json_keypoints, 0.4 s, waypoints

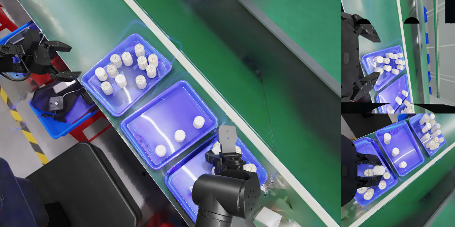R 575 -212 137, 17 29 -94, 86 -50 0, 36. L 356 365 155, 73 -13 -67, -17 -98 0, 108. Camera 374 -209 1021, 16 23 -96, 82 -58 0
{"right": {"points": [554.1, -247.6, 250.1, 550.4, -198.2, 137.3, 599.0, -226.4, 137.4]}, "left": {"points": [267.8, 380.9, 235.1, 344.8, 302.4, 155.1, 367.2, 428.2, 155.2]}}

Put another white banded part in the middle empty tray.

{"right": {"points": [517.3, -99.8, 244.7, 541.2, -50.7, 137.4, 557.4, -62.5, 137.4]}, "left": {"points": [267.7, 380.7, 235.0, 344.8, 302.3, 155.0, 367.1, 428.1, 155.2]}}
